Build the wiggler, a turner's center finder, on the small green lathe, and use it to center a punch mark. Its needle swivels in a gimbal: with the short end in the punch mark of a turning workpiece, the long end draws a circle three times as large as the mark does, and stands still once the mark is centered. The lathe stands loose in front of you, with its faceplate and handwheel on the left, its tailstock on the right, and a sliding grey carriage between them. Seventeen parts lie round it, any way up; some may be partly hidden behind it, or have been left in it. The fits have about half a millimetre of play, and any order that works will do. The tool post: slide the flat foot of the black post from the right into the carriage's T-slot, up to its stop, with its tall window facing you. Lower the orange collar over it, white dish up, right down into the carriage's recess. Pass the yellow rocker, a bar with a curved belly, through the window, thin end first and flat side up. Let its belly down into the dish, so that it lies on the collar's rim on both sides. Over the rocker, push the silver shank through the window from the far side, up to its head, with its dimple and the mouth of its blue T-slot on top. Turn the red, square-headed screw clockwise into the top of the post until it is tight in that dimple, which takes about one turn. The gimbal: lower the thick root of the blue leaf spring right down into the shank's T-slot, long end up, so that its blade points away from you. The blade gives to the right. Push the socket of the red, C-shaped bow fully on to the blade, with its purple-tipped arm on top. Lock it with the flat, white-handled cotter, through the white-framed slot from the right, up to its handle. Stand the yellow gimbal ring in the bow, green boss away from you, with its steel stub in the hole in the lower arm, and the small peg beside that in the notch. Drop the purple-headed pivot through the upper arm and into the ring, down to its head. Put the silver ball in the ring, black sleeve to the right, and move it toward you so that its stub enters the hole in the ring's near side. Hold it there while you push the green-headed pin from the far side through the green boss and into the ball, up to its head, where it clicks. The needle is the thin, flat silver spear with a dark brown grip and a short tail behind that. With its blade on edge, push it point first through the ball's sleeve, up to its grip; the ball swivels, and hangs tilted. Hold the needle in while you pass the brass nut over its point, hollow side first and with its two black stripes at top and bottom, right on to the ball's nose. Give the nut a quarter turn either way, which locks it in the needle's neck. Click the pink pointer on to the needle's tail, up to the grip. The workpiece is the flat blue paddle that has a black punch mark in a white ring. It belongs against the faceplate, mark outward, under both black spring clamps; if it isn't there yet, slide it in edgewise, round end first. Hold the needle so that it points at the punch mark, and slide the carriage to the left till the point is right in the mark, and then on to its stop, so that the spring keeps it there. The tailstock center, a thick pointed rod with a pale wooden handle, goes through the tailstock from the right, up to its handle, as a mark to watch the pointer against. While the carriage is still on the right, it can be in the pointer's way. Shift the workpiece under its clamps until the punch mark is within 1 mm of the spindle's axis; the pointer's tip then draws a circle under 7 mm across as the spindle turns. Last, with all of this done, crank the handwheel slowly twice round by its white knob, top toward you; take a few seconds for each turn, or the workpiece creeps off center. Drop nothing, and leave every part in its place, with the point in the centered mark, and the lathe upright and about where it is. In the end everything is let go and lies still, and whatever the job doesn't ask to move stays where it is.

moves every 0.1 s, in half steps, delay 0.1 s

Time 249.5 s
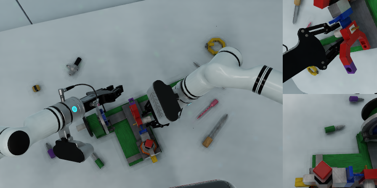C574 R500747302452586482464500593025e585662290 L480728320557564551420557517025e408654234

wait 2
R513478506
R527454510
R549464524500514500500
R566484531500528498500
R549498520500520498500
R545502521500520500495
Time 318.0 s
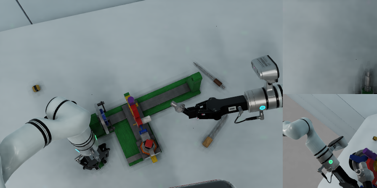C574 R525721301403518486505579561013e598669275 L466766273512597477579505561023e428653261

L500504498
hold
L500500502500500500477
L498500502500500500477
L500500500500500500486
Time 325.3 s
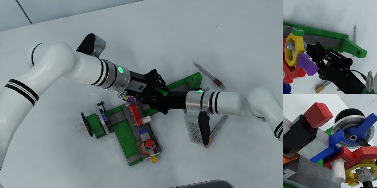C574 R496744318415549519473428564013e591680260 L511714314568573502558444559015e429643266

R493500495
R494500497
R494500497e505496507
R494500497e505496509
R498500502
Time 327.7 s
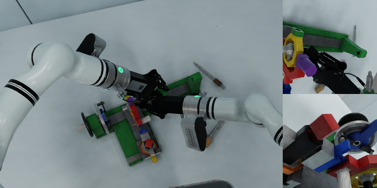C574 R494745315415549520473428564013e592679259 L511714314568573502558444559015e429643266

hold
hold
hold
L495498503508512503490
L491496507517526509490
L492492509521530509490
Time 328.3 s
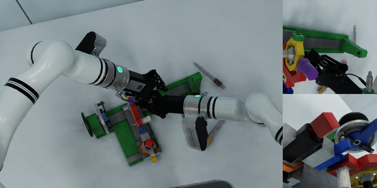C574 R495745315415549519473428564013e593679260 L510714314566575501563443553015e430642267

L493492507521530509490
L489494506518528511490
L491494509520528511490
L490494511521530509490
L486496510520530511490
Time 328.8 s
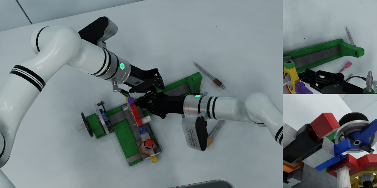C574 R495745315415549519472428564013e593679260 L507713316559581498580443518015e435637271

L489496508520528511490
L489496508521530509490
L484498512520530511490
L484498512520528511490
L488496510521528509490
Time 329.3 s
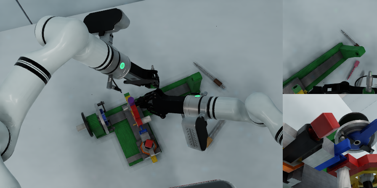C574 R495745315415549519472428564013e593679260 L504713318551586499585449488015e437634272

L486496510520528511490
L486498512520528511490e499476504
L486498512523530510490
L488494512521528509490
L486496512520528511490
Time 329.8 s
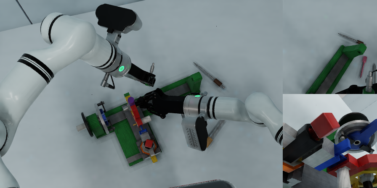C574 R495745315415549519472428564013e593679260 L501713320543590503581464453015e437630273

L486498512520530511490
L486498512521530509490
L486498514519530509490
L484498512518530511490
L484498512518530513490
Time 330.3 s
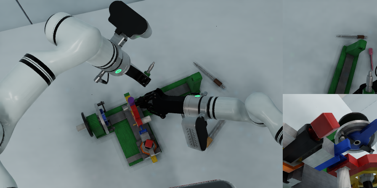C574 R495745315415549519472428564013e593679260 L498713322535593508566481427015e437628273

L486496512517532511490
L486496512515532510490
L486498512514530512490
L486498512514530512490
L486498510512532512490
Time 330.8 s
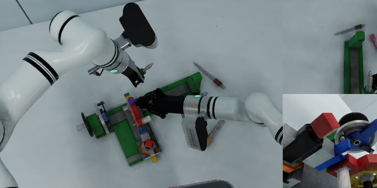C574 R495745315415549519472428564013e593679260 L495713325529595511541498409015e438626274

L486498510510534514490e513482506
L486500510510532514490e515480506
L492496509510532512490
L490496511508534513490
L486498512508532515490
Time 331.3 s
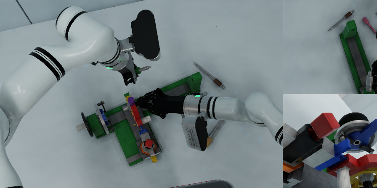C574 R495745315415549519472428564013e593679260 L492713327522597512513509401015e441624275

L491500507506532515490
L491500507506534515490
L491500509506534515490
L489502508506532515490
L489504508506532515490
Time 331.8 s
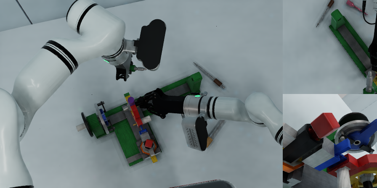C574 R495745315415549519472428564013e593679260 L488713329511599512477515404015e447623276

L489508506506534515490
L491510509506534515490
L491514509506534515490
L491516509506532515490
L491524509506532515490
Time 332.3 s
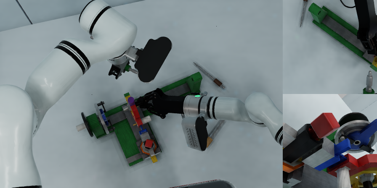C574 R495745315415549519472428564013e593679260 L485715331502599515449514415015e451623277

L490530511506534515490
L491540509504534515490
L489546506506532513490
L491560505506532513490e512524500
L489566506504532513490e520530499
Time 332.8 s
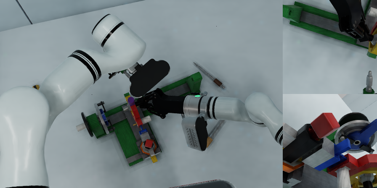C574 R495745315415549519472428564013e593679260 L481727334494597522422508439015e454628277

L497546504503518509490
L498540502503514507490
L497540504503518507490
L496538501501516506490
L498530502501512506490
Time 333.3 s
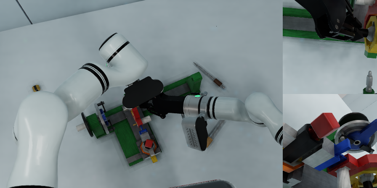C574 R495745315415549519472428564013e593679260 L480738335491596525412504453015e457634276

L498526502501508504490
L500514500
L500510498500504502490
L501512496502506502490
L501514494502506502490e493516495
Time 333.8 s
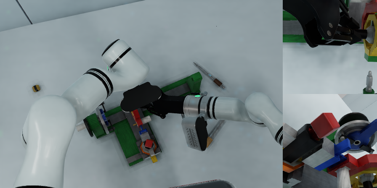C574 R495745315415549519472428564013e593679260 L480742335490596527409502458015e459638276

L499512496e495518495
L497512495500504502490
L501512494500506502490
L503508496
L502504498
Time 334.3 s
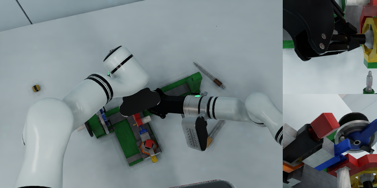C574 R495745315415549519472428564013e593679260 L480745334489596527408501461015e458640275

L500502500
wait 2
L500498498504500503490
L501496494506502503490
L500494498
L493494505
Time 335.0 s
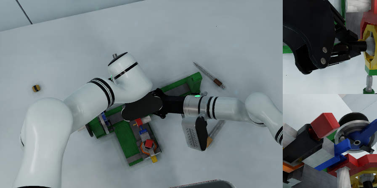C574 R495745315415549519472428564013e593679260 L481745333489595529407500463015e457640275

L495498505
hold
hold
hold
L500498500
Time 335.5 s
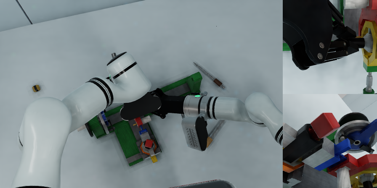C574 R495745315415549519472428564013e593679260 L480744333488595530407500463015e457639275

L500496500
hold
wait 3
L502498498
L503500496
L501500496
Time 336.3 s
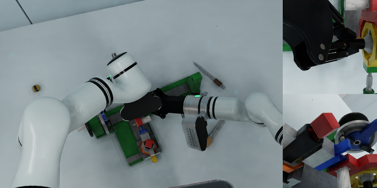C574 R495745315415549519472428564013e593679260 L481744333489595529407501462015e457639275

L499500496
L499500496
L499502496e496512497
L499502496e495514495
L502504488
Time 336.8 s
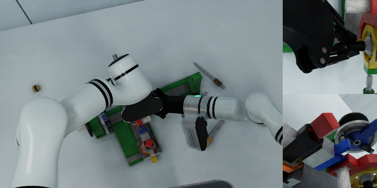C574 R495745315415549519472428564013e593679260 L481744332488595530407501462015e456639275

L506504487
L504502490
L500502490
L500502490
L502502490
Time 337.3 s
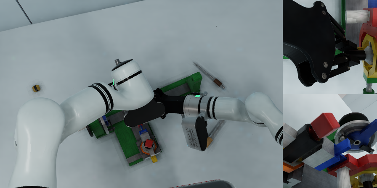C574 R495745315415549519472428564013e593679260 L483744329489595530407501462015e455640275

L502502490
L502502488
L502502488
L502502488
L502502488e495512495
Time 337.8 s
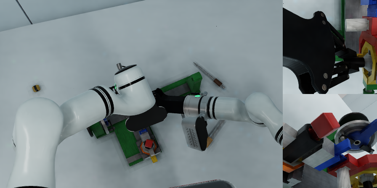C574 R495745315415549519472428564013e593679260 L484744327489595530407501462015e454640275

L502502488e495512495
L504504486
L504504488
L500500500500500500490
hold
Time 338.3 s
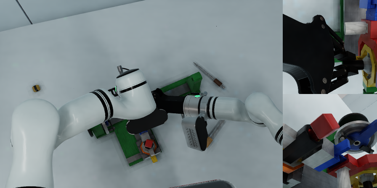C574 R495745315415549519472428564013e593679260 L483744326488594531407500462015e453641274

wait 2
L503502496
L503502494
L503502494
L503502494
L503502494
L503502496
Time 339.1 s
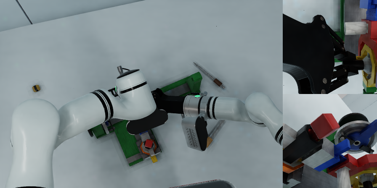C574 R495745315415549519472428564013e593679260 L483744326488594531407501462015e453641274

L503502496
L503502496
L503502496
L503502496
L503502494
L503504494
L505504493
L505504493
L505504493
L505504493
L505504493
L505504493
L505504493
L505504493
L505504493
L505504493
L506506491
L506506491
L508508489
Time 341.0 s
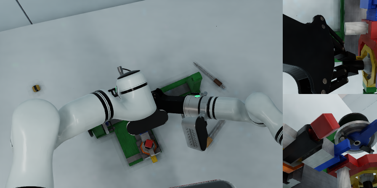C574 R495745315415549519472428564013e593679260 L483744326488594532408501462015e453641274

L508508487
L506508487
L506506489
L506506489
L506506487
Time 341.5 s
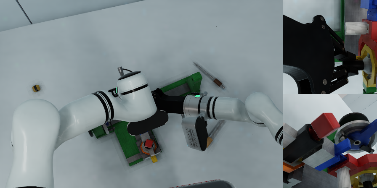C574 R495745315415549519472428564013e593679260 L484744326487594532407501462015e453641274

L506506487
L506506489
L506508489
L506508487
L506508491496502497490
L505508493495502495490
L505508493495500495490
L501504494
L501502496
L500502498
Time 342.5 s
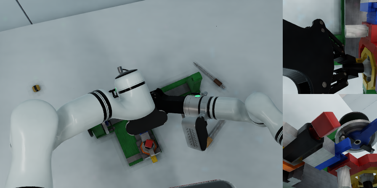C574 R495745315415550519472428564013e593679260 L484745325490595530407502463015e453641274

L500502498
L501502496
L501502496
L500502498
L503504494
L503504492
L503502492
L503504492
L503504492
L503504492
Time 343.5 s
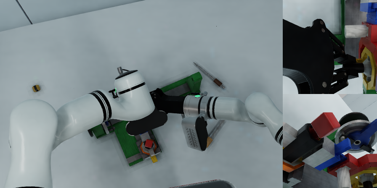C574 R495745315415550519472428564013e593679260 L484745325490595531407502463015e452641274

L503504494
L503504494
L503504492
L503504492
L506504491
L506504489
L506504489
L506504489
L506504489
L506504489
